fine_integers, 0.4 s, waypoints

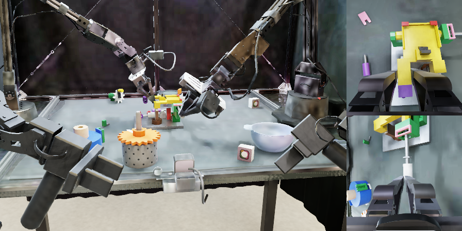R -85 -41 85, 33 58 -74, 0 -79 -62, 0. L 89 42 80, -2 -54 -84, -100 3 1, 16. Camera -1022 106 369, 95 -11 -30, -12 -99 0
-8495,-4050,8457,-24500,1468,-4157,0,8914,4188,7951,18649,-19177,5434,1584

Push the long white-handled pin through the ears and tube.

-6465,-4250,8341,-24522,1547,-4258,0,8912,4196,7948,18641,-19187,5428,0
